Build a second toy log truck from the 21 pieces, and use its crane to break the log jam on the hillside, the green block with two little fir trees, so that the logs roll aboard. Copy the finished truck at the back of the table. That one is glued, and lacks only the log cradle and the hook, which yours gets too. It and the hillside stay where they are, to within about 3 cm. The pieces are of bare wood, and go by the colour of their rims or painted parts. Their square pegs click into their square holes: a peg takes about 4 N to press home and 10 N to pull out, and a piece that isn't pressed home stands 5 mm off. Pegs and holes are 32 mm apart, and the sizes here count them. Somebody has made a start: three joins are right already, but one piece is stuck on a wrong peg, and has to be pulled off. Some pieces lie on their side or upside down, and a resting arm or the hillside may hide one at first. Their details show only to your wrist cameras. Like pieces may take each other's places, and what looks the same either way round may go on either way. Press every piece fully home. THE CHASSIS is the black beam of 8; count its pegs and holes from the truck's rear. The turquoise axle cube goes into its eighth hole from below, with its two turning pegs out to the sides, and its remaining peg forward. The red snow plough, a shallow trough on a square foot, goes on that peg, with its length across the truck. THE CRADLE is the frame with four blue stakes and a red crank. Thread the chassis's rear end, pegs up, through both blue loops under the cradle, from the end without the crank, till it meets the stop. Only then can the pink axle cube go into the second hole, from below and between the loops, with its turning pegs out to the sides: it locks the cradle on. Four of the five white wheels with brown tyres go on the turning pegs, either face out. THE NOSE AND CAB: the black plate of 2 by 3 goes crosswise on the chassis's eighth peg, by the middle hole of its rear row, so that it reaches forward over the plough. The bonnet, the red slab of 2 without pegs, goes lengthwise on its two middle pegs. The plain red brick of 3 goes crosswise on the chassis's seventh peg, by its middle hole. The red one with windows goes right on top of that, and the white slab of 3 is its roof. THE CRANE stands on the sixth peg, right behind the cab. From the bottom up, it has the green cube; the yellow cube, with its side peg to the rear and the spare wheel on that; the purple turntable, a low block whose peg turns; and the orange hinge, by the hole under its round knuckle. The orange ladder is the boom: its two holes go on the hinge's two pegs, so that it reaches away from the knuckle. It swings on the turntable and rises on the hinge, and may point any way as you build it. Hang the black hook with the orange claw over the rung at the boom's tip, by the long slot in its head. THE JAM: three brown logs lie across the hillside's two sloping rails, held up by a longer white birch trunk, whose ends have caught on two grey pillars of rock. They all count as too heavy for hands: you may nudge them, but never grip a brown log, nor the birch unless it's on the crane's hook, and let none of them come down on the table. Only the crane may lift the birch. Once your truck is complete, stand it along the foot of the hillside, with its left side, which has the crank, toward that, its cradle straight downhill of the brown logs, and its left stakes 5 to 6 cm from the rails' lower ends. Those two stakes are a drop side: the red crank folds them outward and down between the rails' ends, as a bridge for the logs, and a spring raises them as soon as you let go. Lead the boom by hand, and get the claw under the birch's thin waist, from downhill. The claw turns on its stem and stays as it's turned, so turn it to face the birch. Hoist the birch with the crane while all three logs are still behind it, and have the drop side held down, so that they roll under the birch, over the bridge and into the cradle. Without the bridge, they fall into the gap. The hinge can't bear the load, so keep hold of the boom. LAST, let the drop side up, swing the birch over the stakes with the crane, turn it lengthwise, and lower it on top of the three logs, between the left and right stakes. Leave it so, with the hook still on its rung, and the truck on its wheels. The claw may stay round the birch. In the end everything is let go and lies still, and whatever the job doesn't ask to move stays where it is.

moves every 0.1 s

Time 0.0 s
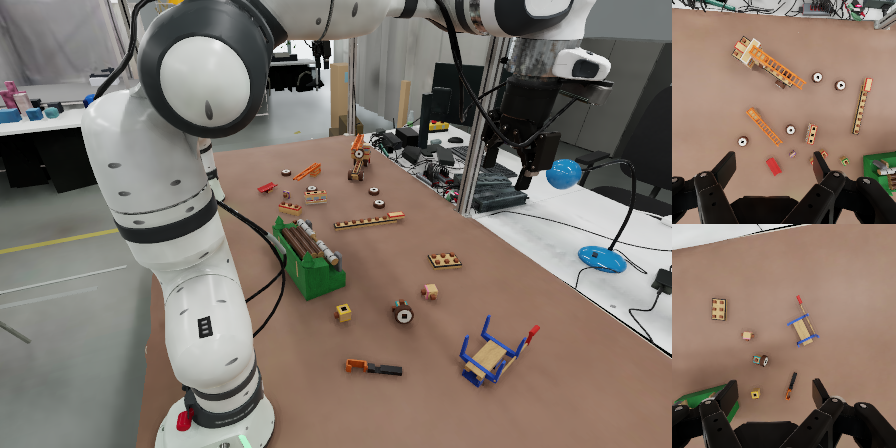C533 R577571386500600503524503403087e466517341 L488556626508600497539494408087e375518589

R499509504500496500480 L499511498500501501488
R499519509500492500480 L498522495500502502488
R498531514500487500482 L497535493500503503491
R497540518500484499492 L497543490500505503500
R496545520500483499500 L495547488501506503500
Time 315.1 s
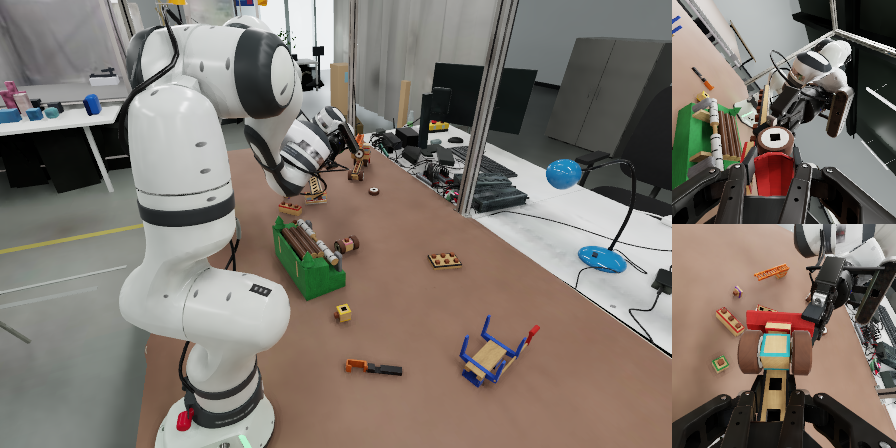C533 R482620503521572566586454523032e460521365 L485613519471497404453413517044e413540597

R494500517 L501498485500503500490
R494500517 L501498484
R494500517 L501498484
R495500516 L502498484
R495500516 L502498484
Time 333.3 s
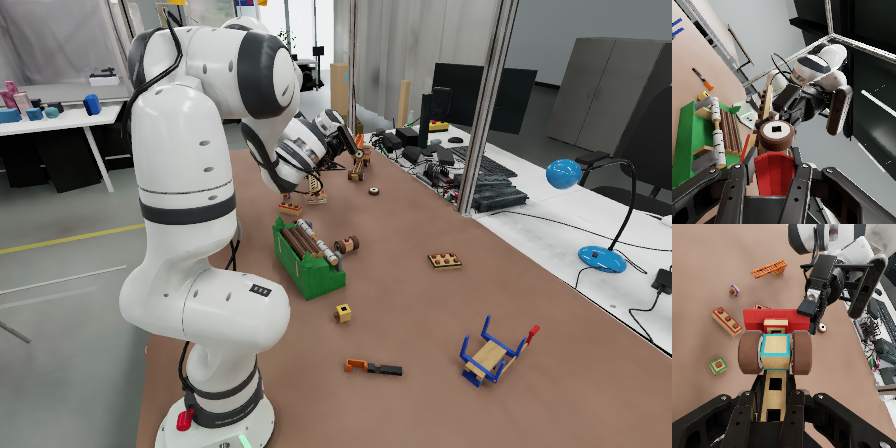C533 R482621506523573564586454521032e460522366 L485615524472494404454413519044e414542600

hold
hold
hold
hold
hold
hold
hold
hold
L498500500
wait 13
L500498500
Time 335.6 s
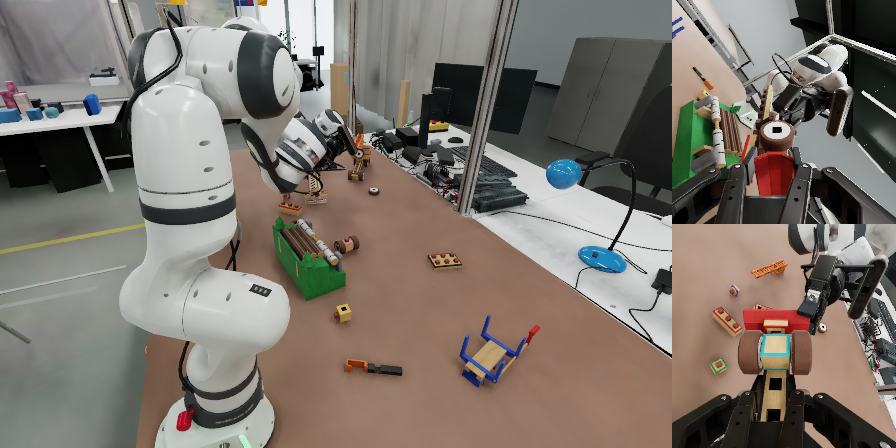C533 R481621506523574564586454521032e460522366 L485615524472494404455413518044e414542600

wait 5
L500500499
L500500498
L500499497
L501499496
L501499496
L501499495
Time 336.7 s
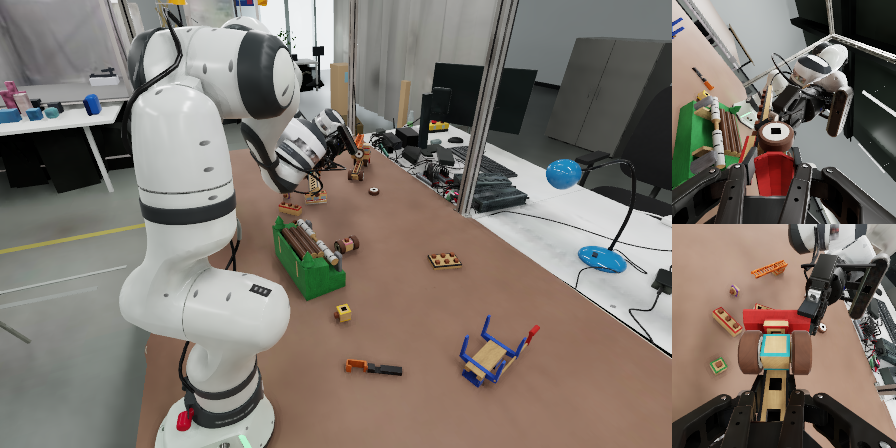C533 R481621506523574564586454521032e460522366 L485615524472495404454413518044e414542600

L501499495
L501499494
L501498493
L501498492
L500498492
L500498492
L500498493
L501498493
L501498493
L501498493
L501498493
L501498493
L500498494
R500500502 L500498494
R500500503 L500498495
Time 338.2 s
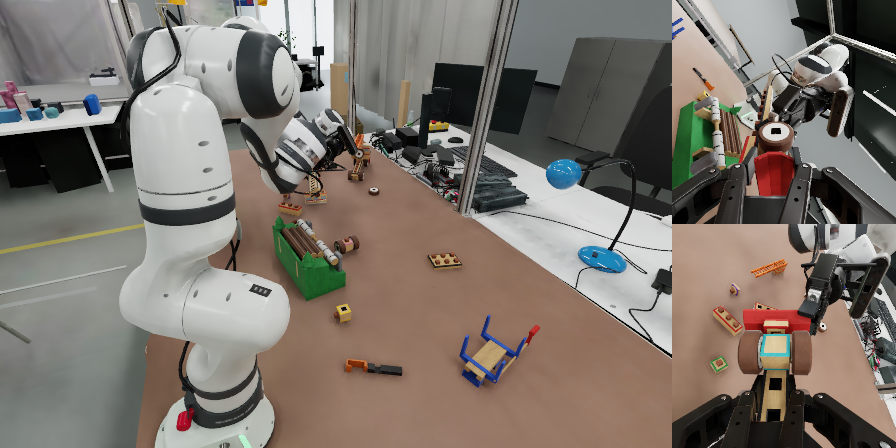C533 R482621505523574564587455521032e460521366 L485615523473495404454413518044e414542599

R500500503 L500498495
R500500503 L500498495
R500500503 L500498495
R500500503 L500498495
R500500503 L500498496
R500500503 L500498496
R500500503 L500498496
R500500503 L500498496
R500500503 L500498496
R500500503 L500498496
R500500503 L500499500
R500500503 L500500503
R500500503 L500501504
R500500503 L500501507
R500500503 L500502510
R500500503 L501501512
R500500503 L501501515
R500500503 L501501515
R500500503 L501501514
R500502502 L501501513
R500503501 L501501513
R500504500 L500501512
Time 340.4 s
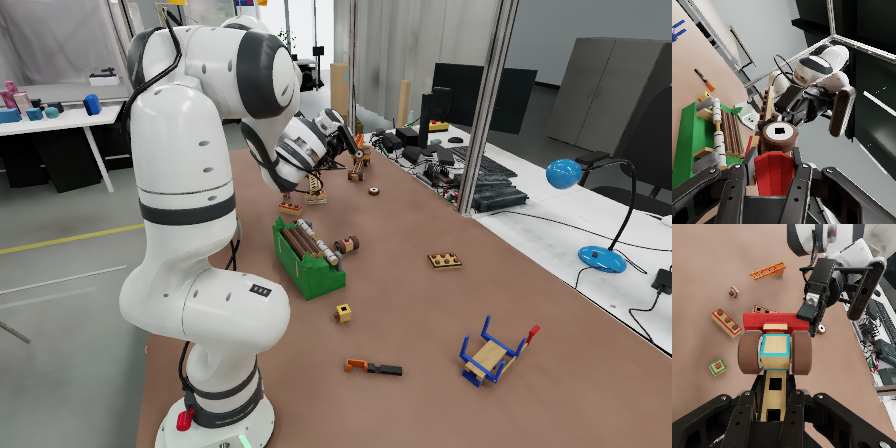C533 R482620506523573564586454521032e460522366 L485615524473495404454413517044e414541600

R500504499 L500501511
R499504498 L500501511
R499504498 L499501510
R499504498 L500501510
R499504498 L500501510
R499504498 L499501510
R499504498 L499501510
R499504498 L499500510
R500503498 L499500510
R500502498 L499500510
R501501498 L499500510
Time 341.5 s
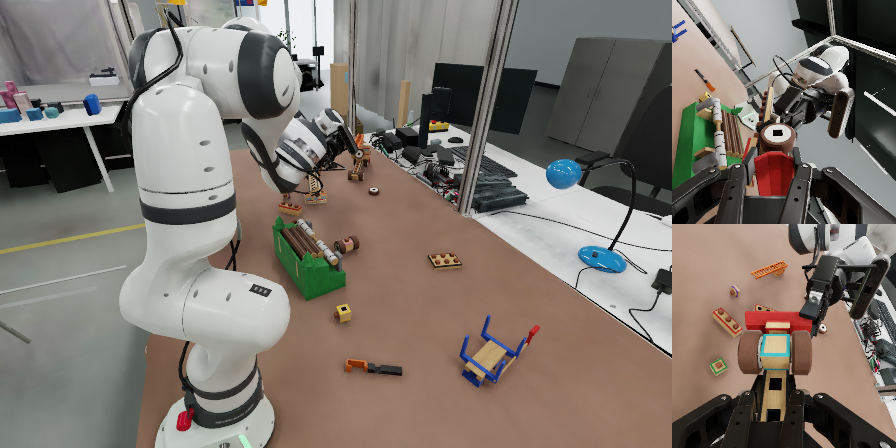C533 R481621506523573564587455521032e460522367 L485615524473495404454413517044e414541600

L499500510
L499500509
L499500508
L499501505
L498502502
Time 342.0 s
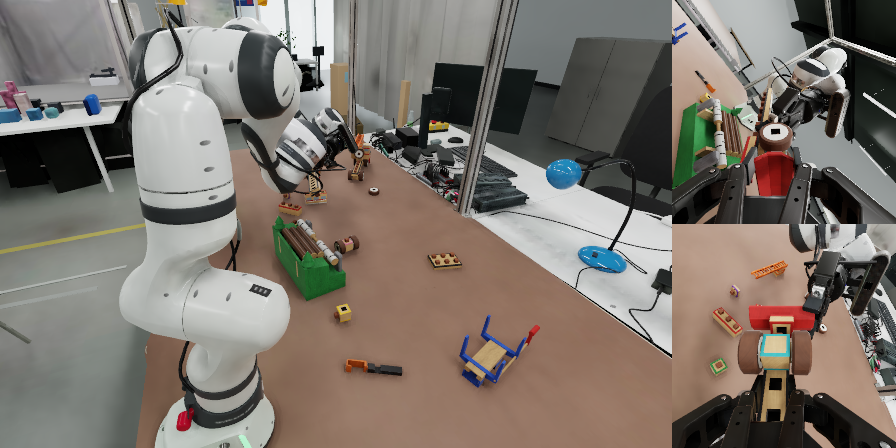C533 R481621506523573564587455521032e460522367 L486614526474494404454413518044e413542600

L498503500
L498503500
L498503500
L498503500
L498503500
L499503500
L500502500
L500502499
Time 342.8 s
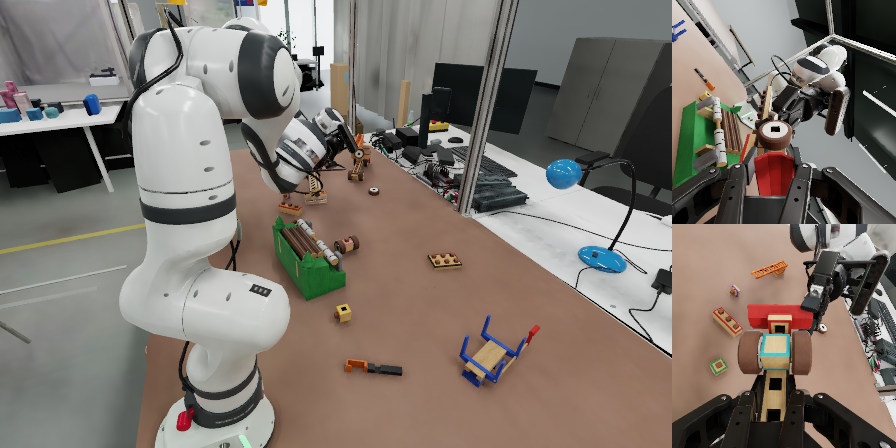C533 R481621506523573564587455521032e460522367 L485614526473495404454413518044e414542600

L500502499
L500502499
hold
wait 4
L501499497
L500498496
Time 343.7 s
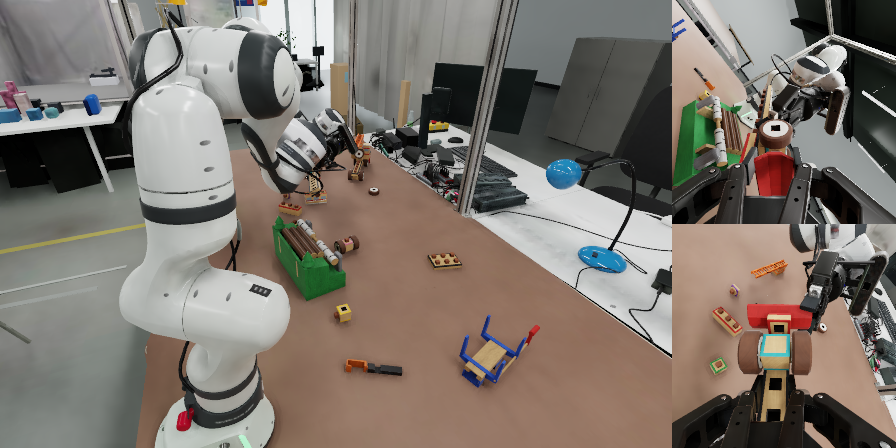C533 R482621506523574564587455521032e460522367 L485615526472494404454413518044e414542601

L500498495
L500498495
L501498495
L501498495
L501499496
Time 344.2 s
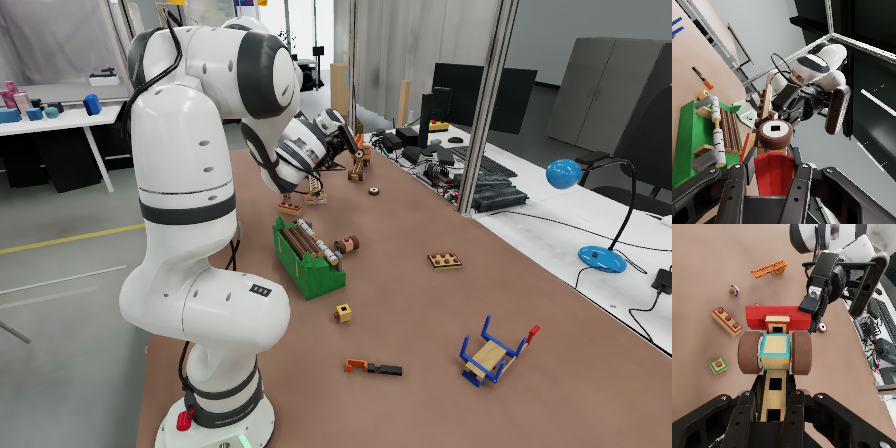C533 R482621505523574564587454521032e460522366 L485615525471495404454413519044e414542600

L501499497
L502499498
L502499498
L502499498
L502499498
L502499498
L502499498
L502499498
L502500499
L502500499
L502500499
L502500500
L502500499
L502500499
L502500499
L502500499
L502500499
L502500499
hold
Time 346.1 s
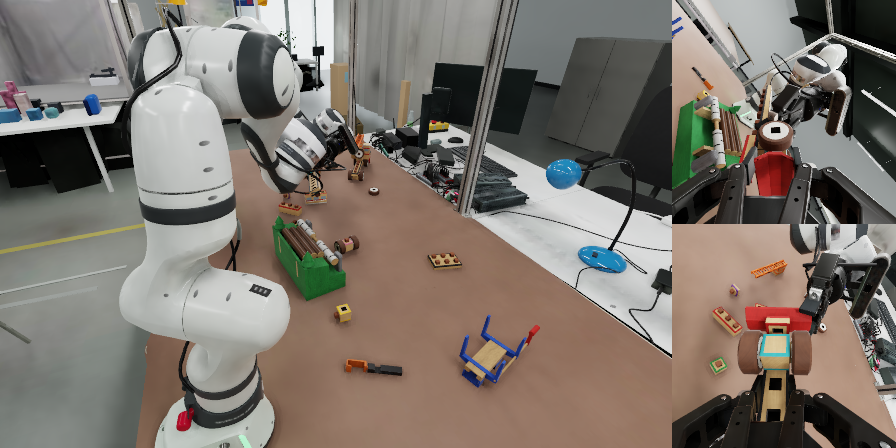C533 R482621505523574564586454521032e460522366 L485614524472495404454413518044e414542600

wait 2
L499499499
L499499498
L499499497
L499499497
L499499497
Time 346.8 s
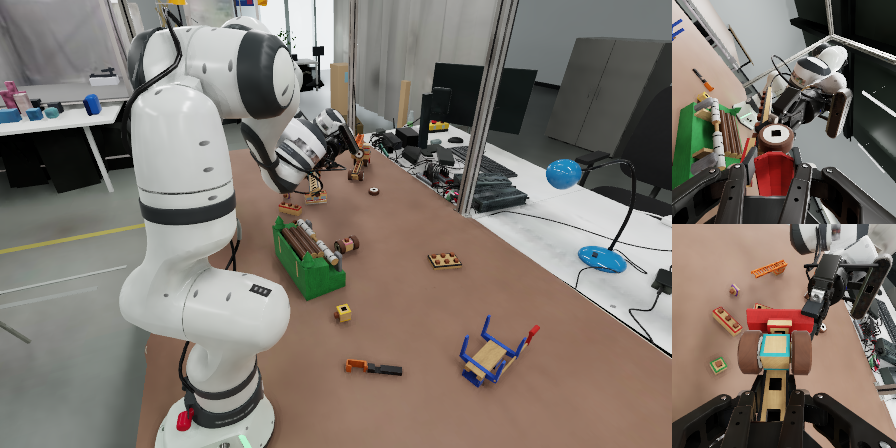C533 R482621505523574564586454521032e460522366 L486614524472494404454413518044e414542600

L498500497
L498500496
L498499495
L498499494
L498499493
L498499493
L498498493
L498498494
L498498494
L498498494
L498498494
L498498494
L498498494
R499499502 L498498494
R499499502 L498498494
R499499502 L498498495
R499499503 L498498495
R499499503 L498498495
R499499503 L498498496
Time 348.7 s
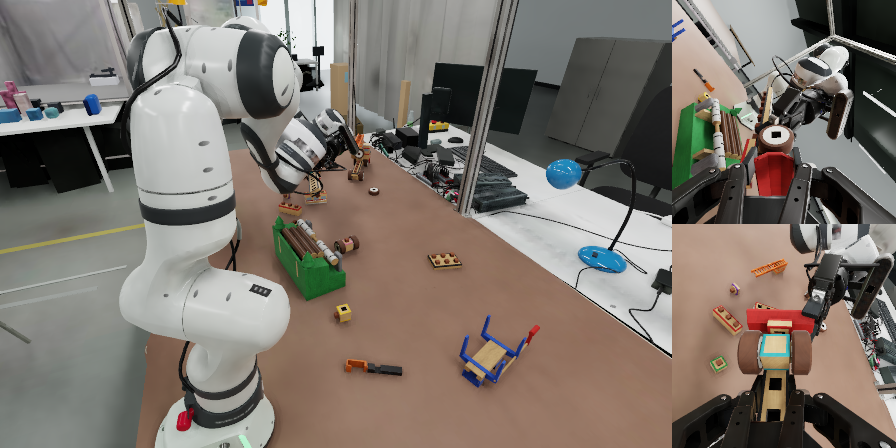C533 R482621505523574563586454521032e460522366 L486614523473495404454413518044e414542599

R499499503 L498498496
R499499503 L498498497
R499499503 L497499498
R500499503 L497499498
R500499503 L497499499
R500499503 L497499499
R500499503 L497499499
R500499503 L497499499
R500499503 L498500499
R501499503 L498500499
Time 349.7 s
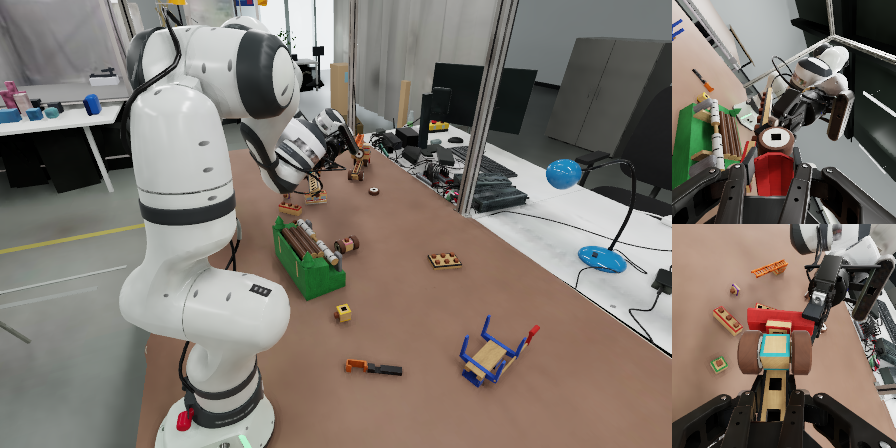C533 R481621505523574564586454521032e460522366 L486614521473494404454413518044e414542599

R501500502
L499502503
L499502503
L499502503
L499502503
L499502503
L499502503
L499502503
L499502503
L499502503
R500500502 L499501499
R499500503 L498499496
R499499503 L498499495
R498499504501499500490 L498498492
R497498505 L498497490500501499490
R497498506 L498497489
R496498507501498500490 L498496487
R496498508 L498495484499502499490
R496498508 L498495484
R496498508 L498495484
R496498508 L498495484
R496498508 L498495484
R496498508 L498495484
R496498508 L498495484
R496498508 L498495484
R496498508 L498495484
R496498508 L498495484
R496498508 L498495484
R496498508 L498495484
R496498508 L498495484
R496498508 L498495484
R496498508 L498495484
R496498508 L498495484
R496498508 L498495484
R496498508 L497495484
R496498508 L497495484
R496498508 L497495484
R496498508 L497495485498500499490
R496498508 L497495485497498499490
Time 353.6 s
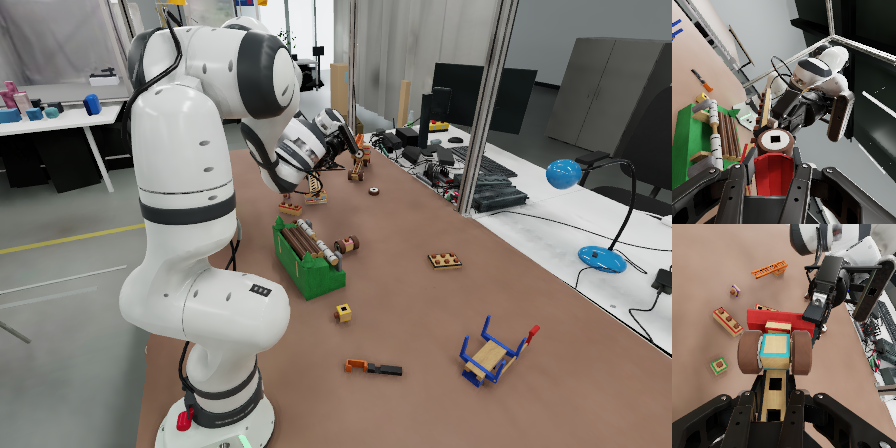C533 R481621506523573564587455521032e460522366 L486613521473494404454413518044e414541599

R496498508 L497495485496499499490
R497497508 L497495485494499499490
R497497508 L498495485494502498490
R498497508 L499495484494504498490
R498496508 L499494484496506498490
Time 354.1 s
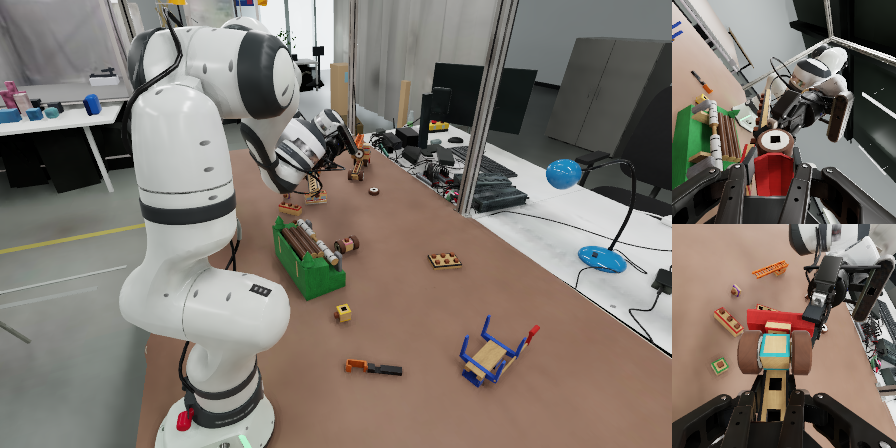C533 R481621506523574564586455521032e460522366 L485614521474494404454413519044e414541599

R498496508 L499494483497507498490
R498496508 L499494483499508498490
R498496508 L499494483501508498490
R498496508 L499494483502506499490
R498496508 L499494483503505500490
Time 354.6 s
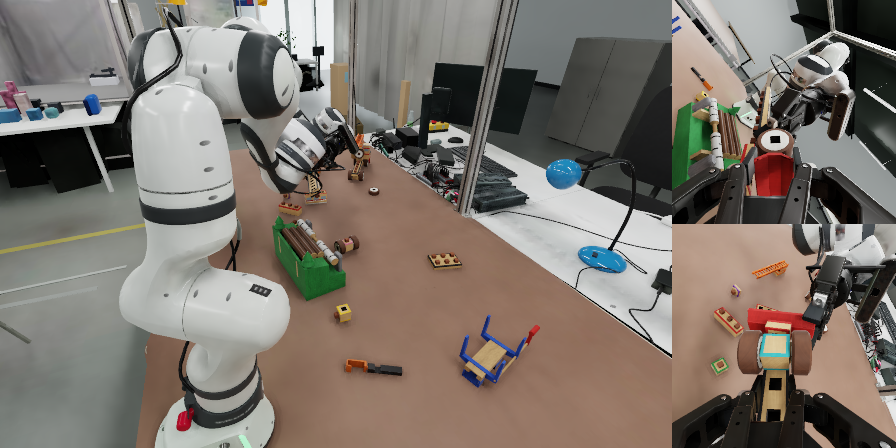C533 R481621506523574564586455521032e460522366 L485613521471496404454413518044e414541598

R498497508 L499494484503502500490
R498497507 L499494484503500500490
R498497507 L498495484503498501490
R497497507 L498495485501496501490
R497497507 L498496485499495501490
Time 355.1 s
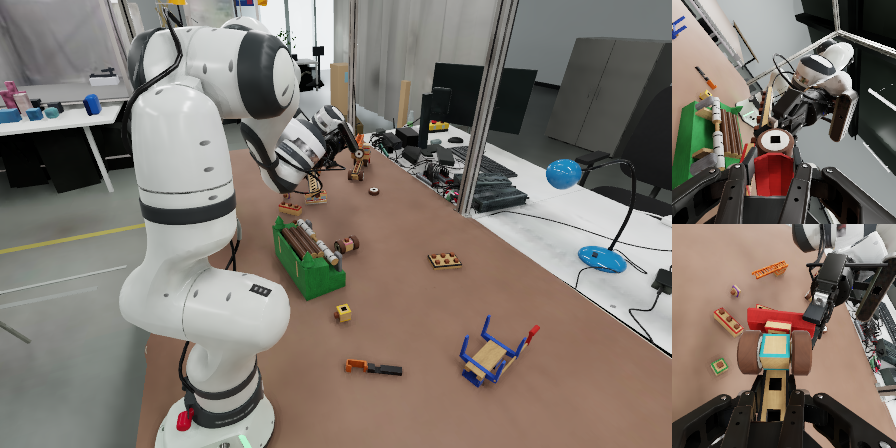C533 R481621506523573564586455521032e460522366 L485613521473498404454413515044e412540598

R497497507 L498497486496495501490
R497497507 L498497486494497500490
R498497507 L498497486493499499490
R498497507 L499497486494502499490
R499497507 L500496485494504498490
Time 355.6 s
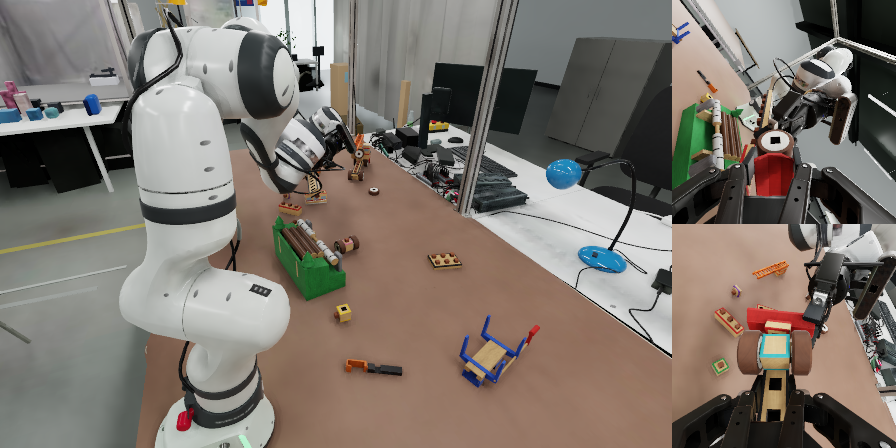C533 R480621506523574564586455522032e460522367 L485613521476496403454412515044e411539598

R499496507 L500495485495505498490
R499496507 L500495485497505498490
R499496507 L500495485497505498490
R499496507 L500495485497505498490
R499496507 L500495485497505498490
R499496507 L500495485497505498490
R499496507 L500495485497505498490
R499496507 L500495485497505498490
R499496507 L500495485497505498490
R499496507 L500495485497505498490
R499496507 L500495485497505499490
R499496507 L500495485497505499490
R499496507 L500495485497505499490
R499496507 L500495485497505499490
R499496507 L500495485497505499490
R500497504 L500497489497504499490
R500498501 L500498494498503499490
R501499499 L500499497499502500490
R501500497 L500500500499501500490
R501500496 L500501502500500500490
R501500496 L499501503499499500490
R501500496 L499501503498497501490
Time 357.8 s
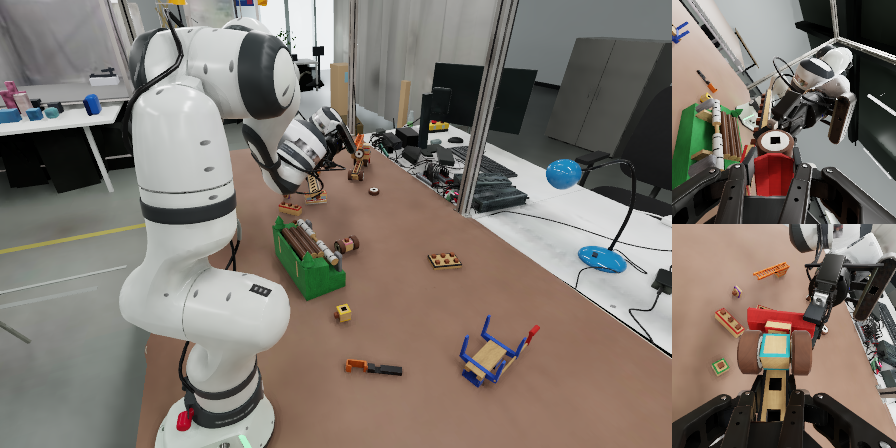C533 R480621506522573565586454522032e460522367 L485613521476496403454412515044e411539598

R502500496 L500501503497499500490
R502500496 L501501503495500499490
R503499496 L501500502497503498490
R503499496 L502499501498505498490
R502499496 L502499501500506498490
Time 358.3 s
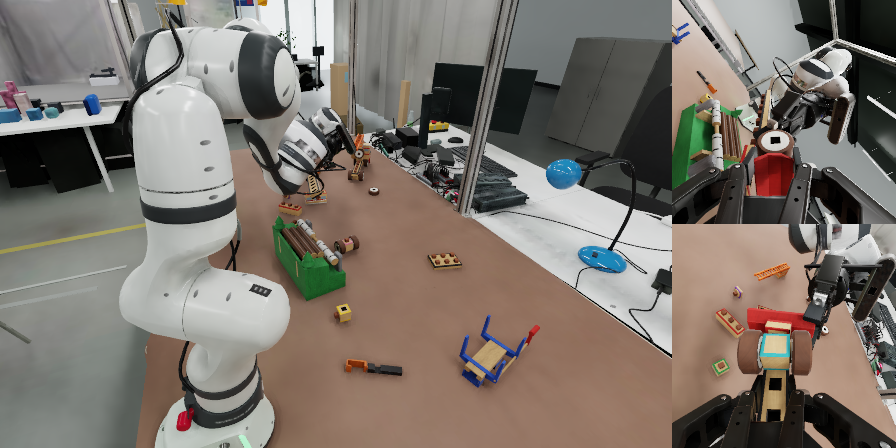C533 R480621506522573565586454522032e460522367 L484613521476496403455412515044e411539598

R502499496 L501499500503506499490
R501500496 L501499501504503500490
R501500496 L500500501505501501490
R501500496 L500500502503499501490
R501500496 L499501502501497501490
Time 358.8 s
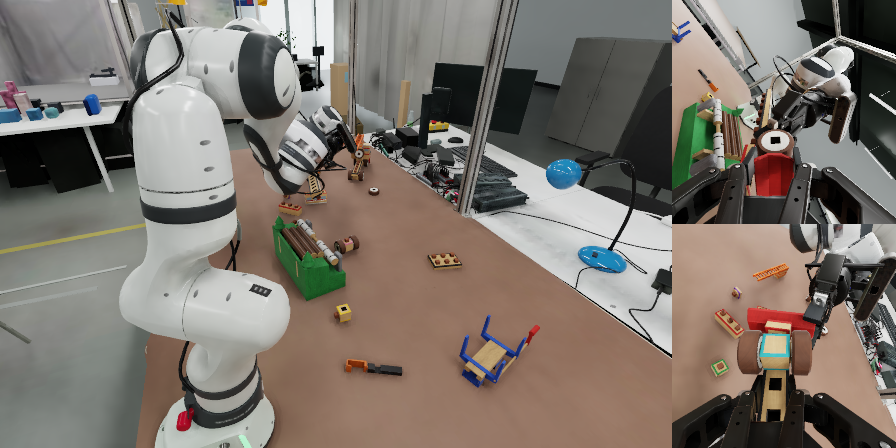C533 R481621506522573565586455522032e460522367 L485613521475498403454412514044e411539598

R500501495 L499501502499499500490
R501501495 L499501502498500500490
R501501495 L500501501
R502500495
R502500495
R502500495
R502500495
R502500495
R502500495
R502500495
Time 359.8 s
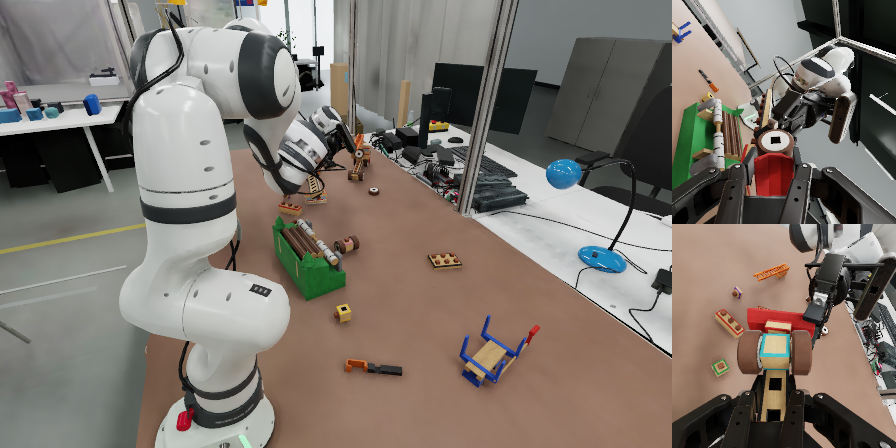C533 R480621506522573565586455522032e460522367 L485613521476497403454412514044e411538598

R501500496
R501500496
R501499496 L500499502
R502499496 L501499502
R502499496 L501499502
R502499496 L501499502
R502498498 L501498499500501500490
R501497500 L500498497499502499490
R500497502 L499497494499503499490
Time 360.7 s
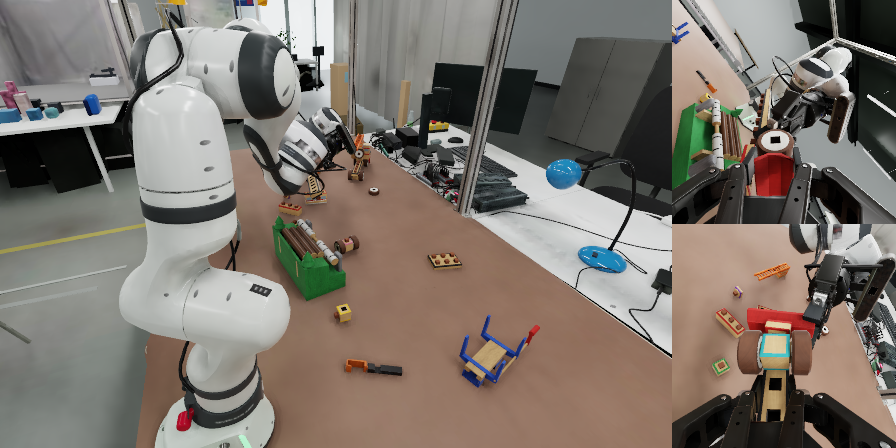C533 R480622506522573565586454522032e460522367 L484614521476496403454412515044e412539598

R500496504 L498497491498503499490
R499495506 L498497489498503499490
R499495508 L497496487498504498490
R499495508 L497496487499504498490
R499495507 L497497486499503499490
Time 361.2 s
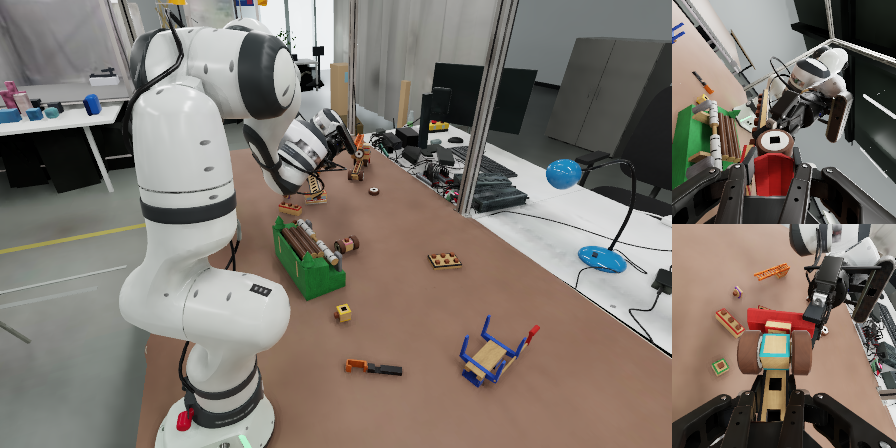C533 R481621506522573565586454523032e460522367 L485613521475494403454413518044e413540599

R498496507 L497497486500503499490
R498496507 L496497486500503499490
R498496507 L496497486500503499490
R498496507 L496497486500503499490
R498496507 L496497486500503499490
R498496507 L496497486500503499490
R498496507 L497497486500503499490
R498496507 L497497486500503499490
R498496507 L497497486500503499490
R498496507 L497497486500503499490
R498496507 L497497486500503499490
R498496507 L496497486500503499490
R498496507 L496497486500503499490
R498496507 L497496485501503498490
R498496507 L497495484502503498490
R498496507 L497495484502503498490
R498496507 L497494483502503498490
R498496507 L497494483504505497490
R498496507 L497494482505507497490
R498496507 L497494482507506498490
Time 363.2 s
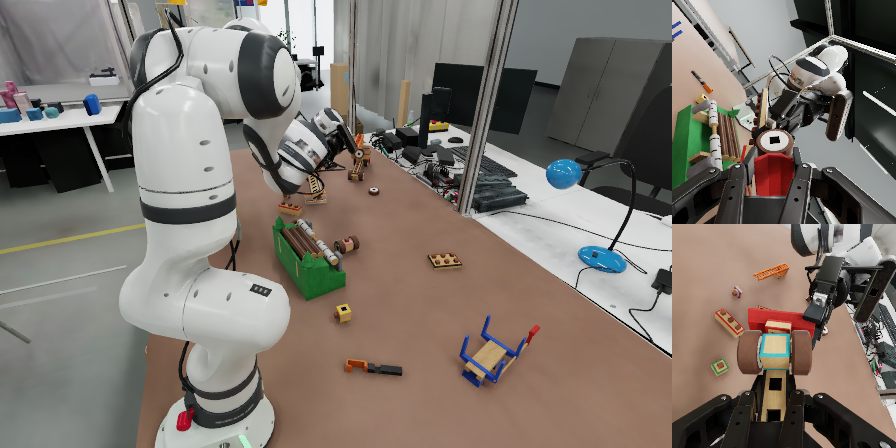C533 R481621506522573565586454522032e460522367 L485613521473495404453414518044e413540598

R498497507 L497494482509504499490
R497497507 L496495483508500500490
R497497507 L496496484507497501490
R497498507 L495497485505495501490
R497498507 L495498485502493501490
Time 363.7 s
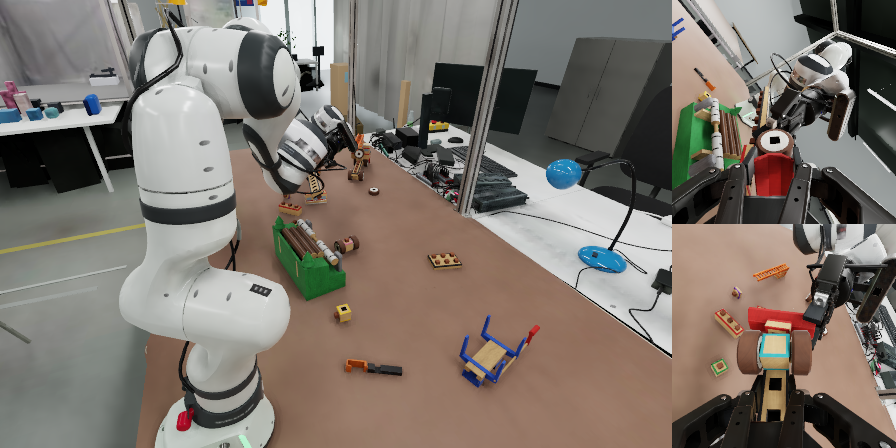C533 R481621506522573565586454522032e460522366 L485612521473498404453413515044e412539598

R497498507 L495498486499493501490
R497498507 L495498486496494500490
R497498507 L496498486495496499490
R497498507 L496498485494499498490
R497498507 L497498485495503498490
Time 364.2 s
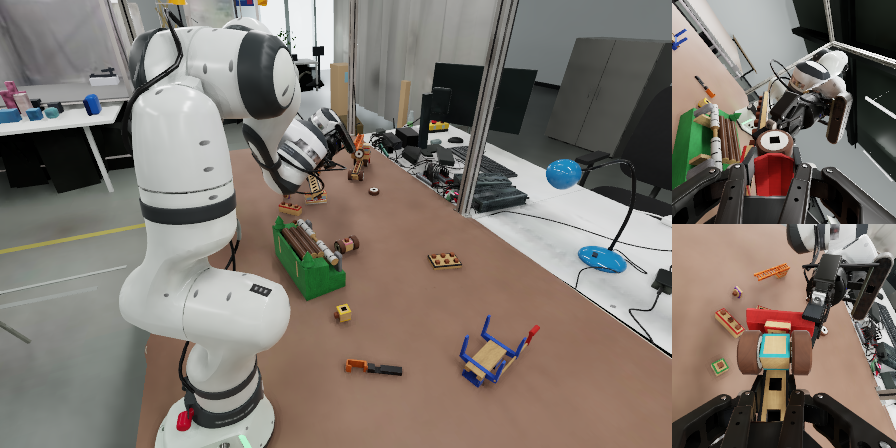C533 R480621506522573565586454523032e460522367 L484613521477493403452414517044e411539599

R498498507 L497498484494506498490
R499497507 L499497484496508498490
R499497507 L499497483499510497490
R499497507 L499496482503510497490
R499497507 L499495482506510498490
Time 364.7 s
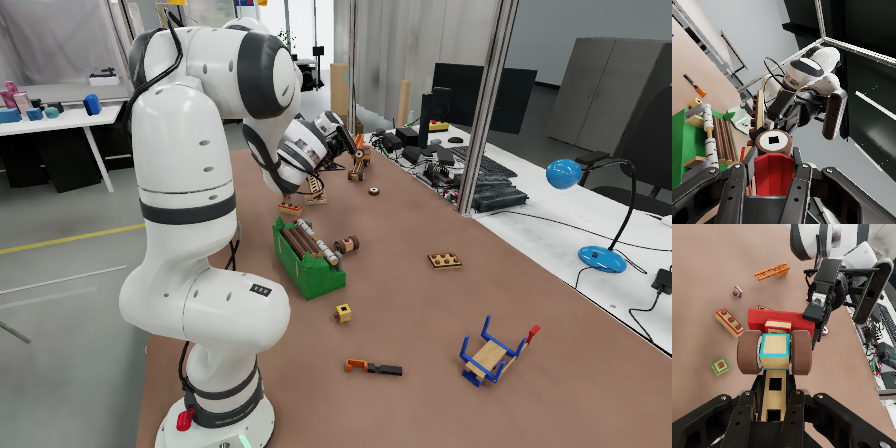C533 R480621506522573565586454523032e460522366 L484613521472491404452415522044e414542599

R498497508 L498495482508507499490
R498497508 L498495483509504500490
R498497508 L498496484507501501490
R498497508 L497496485507498501490
R498498507 L497497485505497501490
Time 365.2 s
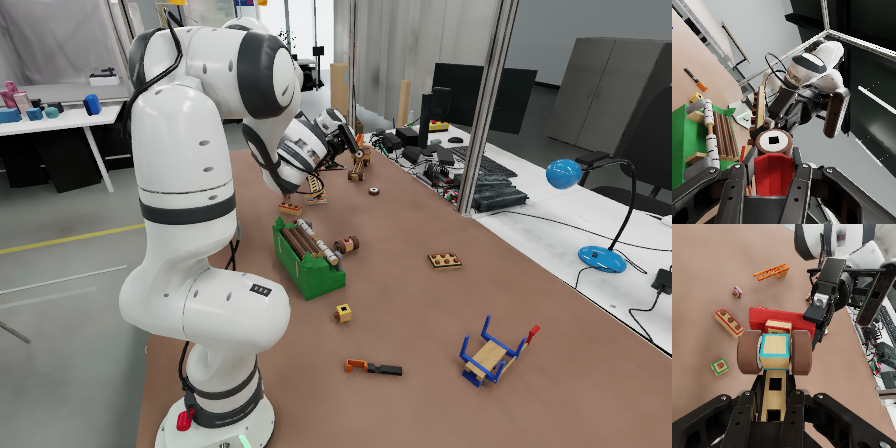C533 R481621506522573565586454523032e460522366 L485612521469494405453414521044e415542599

R498498507 L497498485503496501490
R498498507 L497498485502497501490
R498498507 L497498485502497501490
R498498507 L497498485503498500490
R498498507 L497498485503498500490
R498498507 L497498485503498500490
R498498507 L497498485503498500490
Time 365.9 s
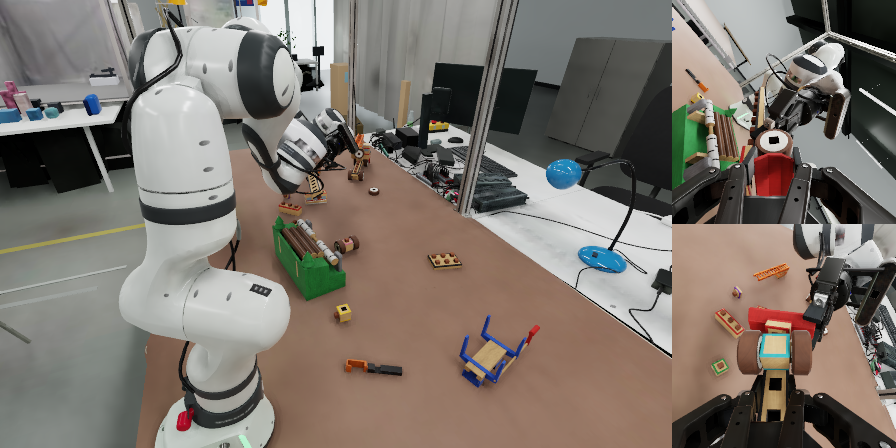C533 R480621506522573565586454522032e460522366 L485612521471493405453414520044e414542599

R498498507 L497498485503498500490
R498498507 L497498485503498500490
R498498507 L497498485503498500490
R498498507 L497498485503498500490
R498498507 L497498485503498500490
R498498507 L497498485503498500490
R498498507 L497498485503498500490
R499499504 L498498489502499500490
R500499502 L498499494
R501500499 L499500497501500500490
R501500497 L499500500
R502500496 L500501502500500500490
R502500496 L499501503499499500490
R502500496 L499501503498497501490
R502500496 L499501503497499500490
R502500496 L500501502496500500490
R502500496 L500501501498503499490
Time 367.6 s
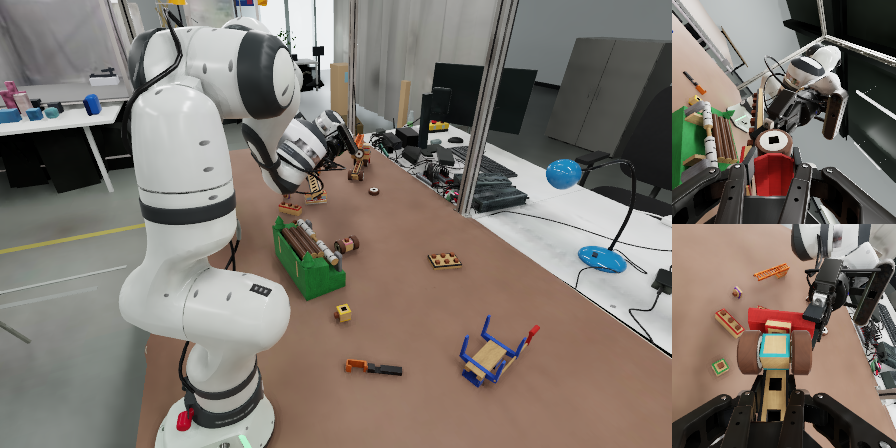C533 R480621506522573565586454522032e460522366 L484613521471491405453414522044e415542599

R502500496 L501500500500505499490
R502500496 L501500500504505499490
R501501496 L500500500507505499490
R500501496 L499500500509502500490
R500501496 L498500501509500501490
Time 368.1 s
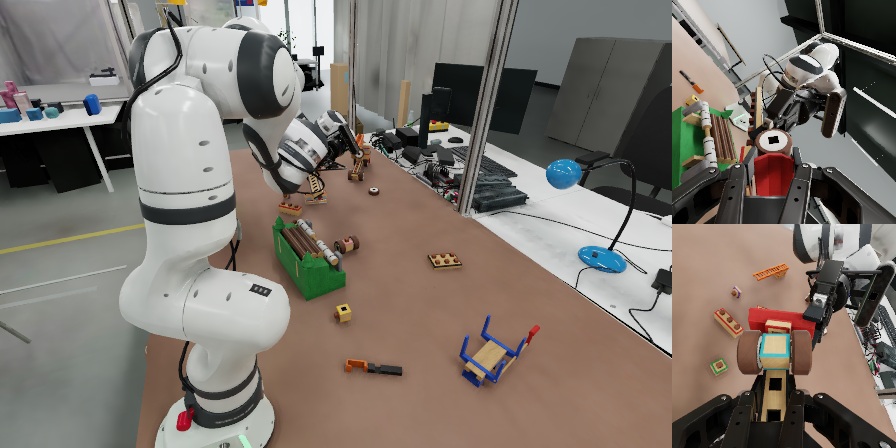C533 R481620506522573565586454522032e460522366 L485612521469490405453415524044e416544599

R499501497 L497501502507497501490
R499502496 L497502503505496501490
R499502496 L497503502504497501490
R499502497 L497502502503499501490
R499502497 L498502502
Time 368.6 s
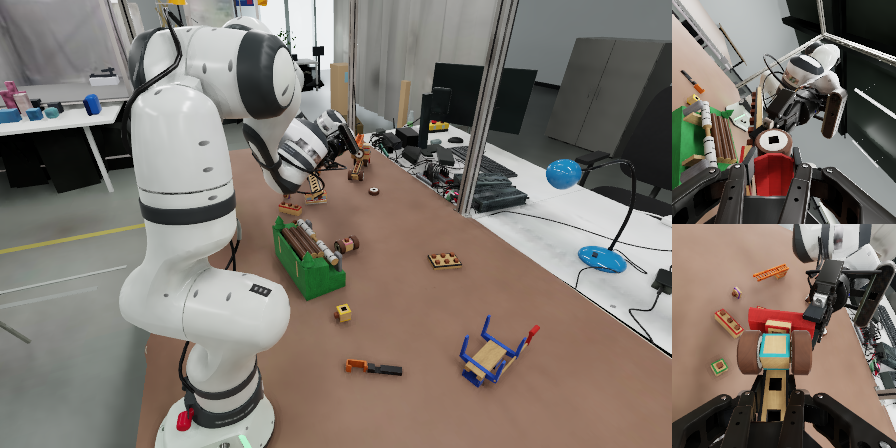C533 R481620506522573565586454522032e460522366 L485612521470491405453415523044e415543599

R500502497 L498502502
R500502497 L498502502
R500502497 L498502502
R500502497 L498502502
R500502497 L498502502
R500502497 L498502502
R500502497 L498502502
R499501498
R497500499
R493499501 L503499498
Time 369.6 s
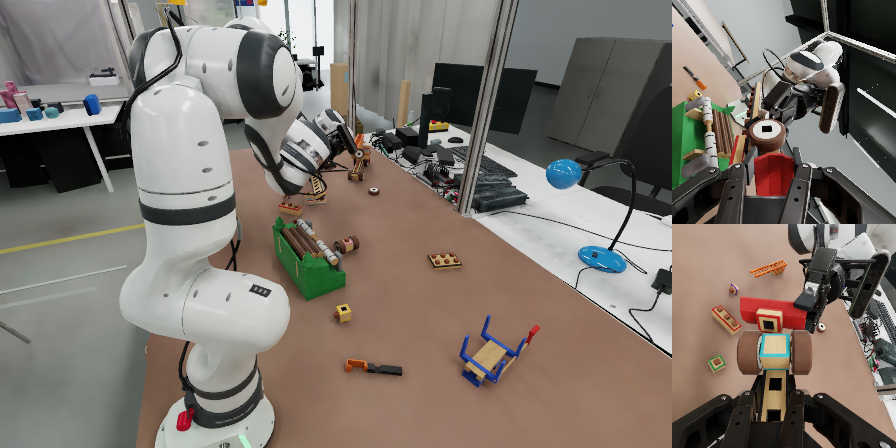C533 R483621504523573564586454521032e461522366 L483613522470493405454414521044e414542599

R491499502 L504500498
R491499502 L504500498
R491499502 L503501498
R491499502 L503501498
R491499502 L502500498
R492499503 L502501502
R492499504 L502503505500499500490
R493499504499500500490 L502504508
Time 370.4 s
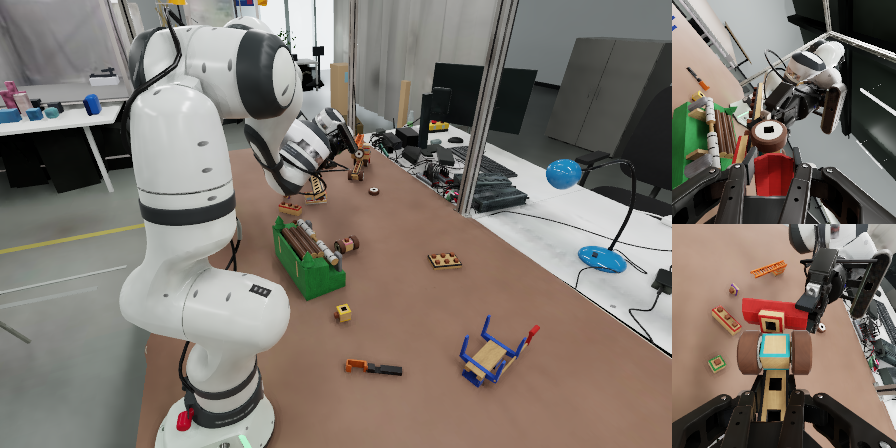C533 R483621504523573565586454521032e461521366 L484613522471494405454414520044e414541599

R494499505 L501505510500498500490
R495500505 L501504510
R496499505 L500504510500498500490
R496499505 L500503510
R496499505 L499503510501499500490
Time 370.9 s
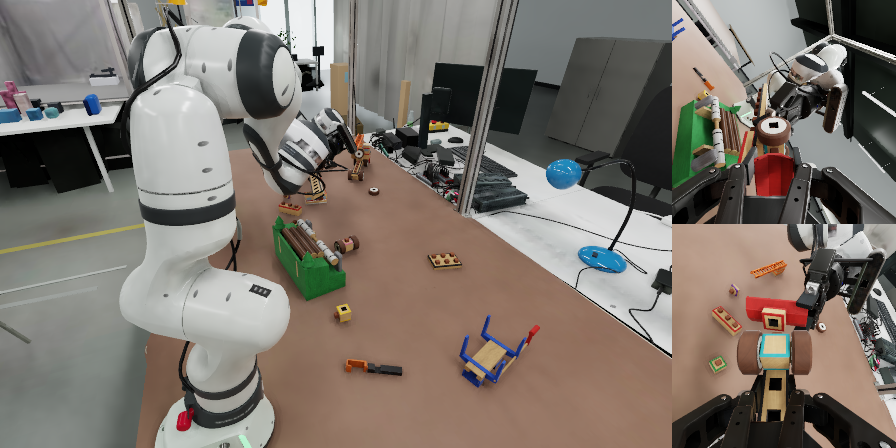C533 R482621504523573564587455521032e460521366 L484614525473495404454413518044e413541600

R496499505 L499502508
R496499505 L499501505
R496499505 L500500503
R497499505
R498499504
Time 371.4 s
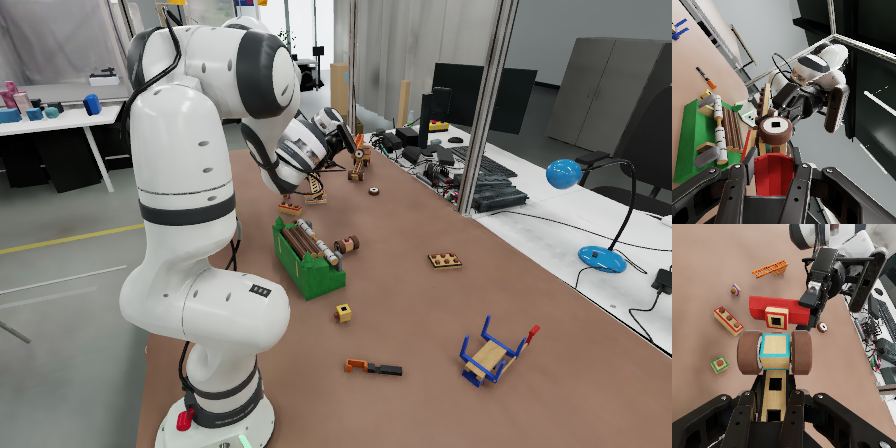C533 R481621505523574564587455522032e460521366 L484615527473496404454413517044e413541600

R500499503
R501500503
R501500503
R501500503
R501500503
R501500503
R501500503
R501500503
R501501502
R500501502
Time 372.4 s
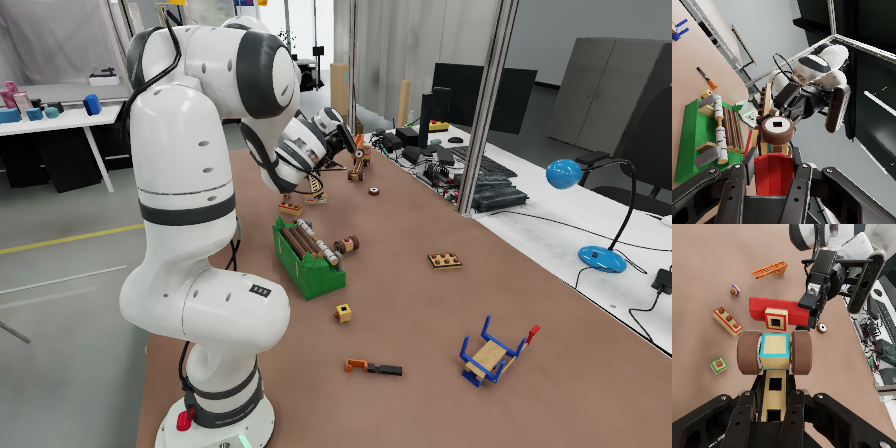C533 R481620505523573564586454522032e460521366 L485615527473496404454413517044e413541601

R500502502
R500502502
R500502502 L501501499
R500502501 L503501498
R500502501 L504502498
R500502501 L506502497
R500502501 L507503497
R500502501 L508503497
R500502501 L508503497
R500502501 L507503497
R500502501 L507503496
L507502496
L507502496
L507502496
L507502496
L507502496
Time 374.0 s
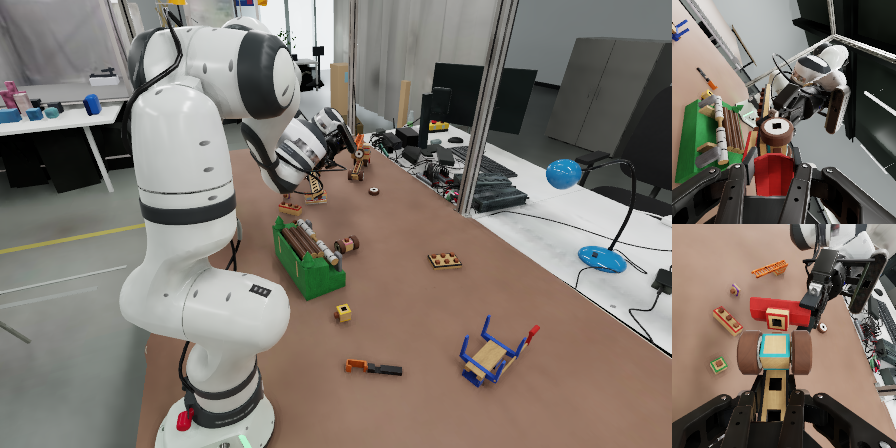C533 R482621505523574564586454522032e460522366 L485615527473496404454413517044e413541601

L506503497
L505503498
L503502499
L502501500
hold
